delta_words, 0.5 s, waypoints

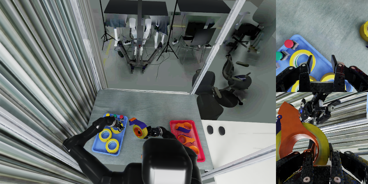R 29 1048 416, -94 -26 -21, -19 93 -30, 31. L -116 1089 502, 40 89 23, 54 -2 -84, 47. Camera 1284, 1 78 62, 100 -2 0

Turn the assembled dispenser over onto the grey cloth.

R right 5 down 51 away 9 tipaway 28 ccw 1 tipright 24 close 31 L left 36 down 101 away 27 tipnear 1 ccw 2 tipleft 2 open 1
